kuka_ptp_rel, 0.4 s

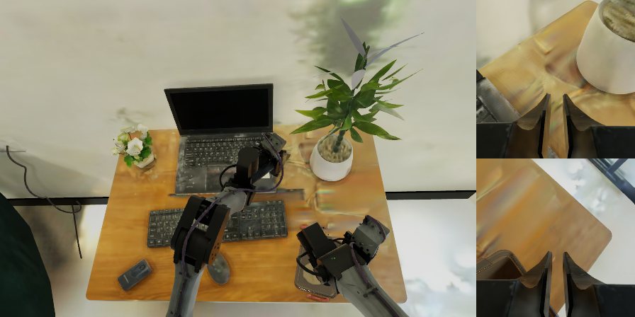R joints 30 74 47 -57 55 70, 234 -235 125, 46 -68 -56, -74 -65 18, 12. L joints -20 137 84 43 24 3, 571 -43 74, 71 -68 -16, -69 -72 2, 14. Camera -1 -3 1019, 50 10 -86, 6 -99 -8

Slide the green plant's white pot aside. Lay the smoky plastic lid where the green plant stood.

R: PTP_REL {A1 3.72, A2 -0.03, A3 -6.09, A4 4.37, A5 5.11, A6 6.32}
R: GRIP(11.5)
L: PTP_REL {A1 -2.07, A2 9.51, A3 15.77, A4 -5.62, A5 0.06, A6 -0.12}
L: GRIP(6.2)
